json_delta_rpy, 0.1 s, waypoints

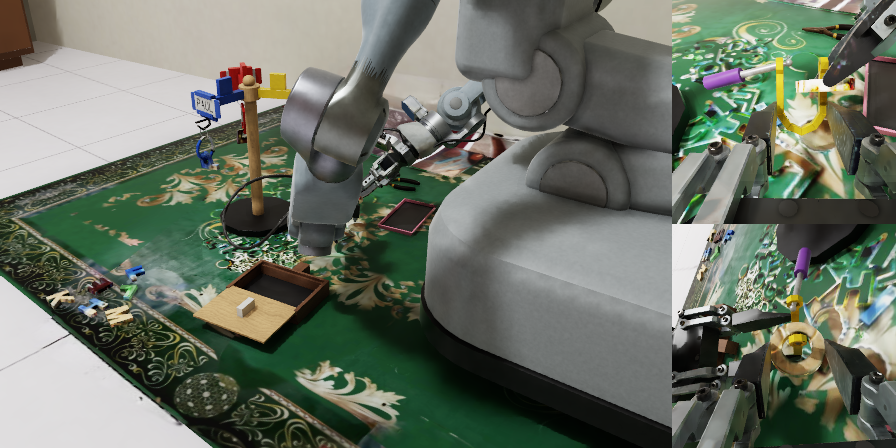R 335 -51 84, 43 71 -55, 32 -69 -64, 39. L 344 -21 70, 39 -84 -37, -91 -42 0, 35. Camera -365 993 696, 51 -71 -48, -81 -58 -1

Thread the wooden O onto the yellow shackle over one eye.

{"right": {"position": {"x": -0.6, "y": 0.1, "z": -0.1}, "rotation": {"roll": -0.1, "pitch": 0.0, "yaw": 0.1}, "grip": 0.53}, "left": {"position": {"x": 0.0, "y": 0.2, "z": -0.1}, "rotation": {"roll": 0.6, "pitch": 0.4, "yaw": 0.5}, "grip": 0.00}}
